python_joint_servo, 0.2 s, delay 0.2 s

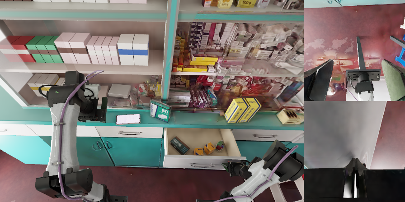R joints -48 118 26 26 -29 48, 250 -391 112, 59 6 -81, -81 2 -59, 0. L joints 12 87 110 -88 6 11, 276 314 510, 44 -2 -90, -2 -100 1, 87. Camera -100 46 1067, 67 3 -75, 4 -100 0
right.servo_j([-0.829, 2.065, 0.452, 0.454, -0.499, 0.844])
right.gripper.move(0.000)
left.servo_j([0.202, 1.512, 1.915, -1.530, 0.105, 0.189])
left.gripper.move(0.087)

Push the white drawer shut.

right.servo_j([-0.683, 2.203, 0.578, 0.794, -0.527, 1.079])
